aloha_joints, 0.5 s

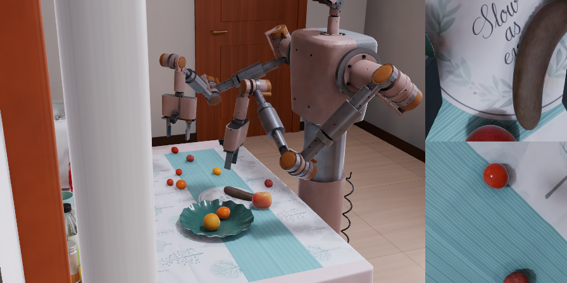R joints 153 -73 -119 -81 47 124 -11, 502 -271 173, 7 7 -99, 71 -70 0, 78. L joints -128 -103 161 -101 -30 114 -45, 381 11 149, 13 -11 -99, -64 -76 0, 51. Camera 989 1665 878, -29 -89 -35, -95 31 0
[-2.242, -1.790, 2.803, -1.760, -0.517, 1.983, -0.786, 0.66, 2.677, -1.273, -2.082, -1.411, 0.824, 2.163, -0.200, 1.00]

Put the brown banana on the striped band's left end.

[-2.246, -1.834, 2.817, -1.740, -0.541, 1.978, -0.643, 0.65, 2.675, -1.276, -2.080, -1.414, 0.825, 2.161, -0.197, 1.00]
